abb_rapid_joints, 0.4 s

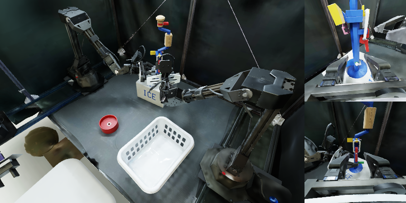R joints -2 7 36 54 -62 -36, 166 -2 243, 72 69 6, 69 -73 1, 46. L joints 12 8 45 -42 -56 25, 213 45 166, 70 -71 -9, -71 -70 -2, 53. Camera -345 -354 654, 54 42 -73, 62 -79 0
T_ROB_R: MoveAbsJ [-2.1,6.6,35.6,53.6,-62.1,-36.5], vmax, fine, tool0;
T_ROB_R: g_MoveTo 46.1;
T_ROB_L: MoveAbsJ [12.2,8.2,45.4,-42.0,-55.6,25.3], vmax, fine, tool0;
T_ROB_L: g_MoveTo 53.2;

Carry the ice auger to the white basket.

T_ROB_R: g_MoveTo 45.8;
T_ROB_L: MoveAbsJ [12.3,8.1,45.0,-41.9,-55.6,25.1], vmax, fine, tool0;
T_ROB_L: g_MoveTo 53.6;
